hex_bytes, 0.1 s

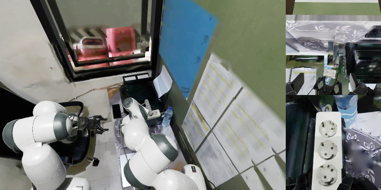R 36 1027 674, 33 89 31, 27 23 -94, 56. L -250 1031 595, 87 44 23, -26 0 97, 89. Camera 1175, 1 75 66, 100 -2 0

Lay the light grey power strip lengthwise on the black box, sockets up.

8068027FF7FC8047F8D29800800800800800800000
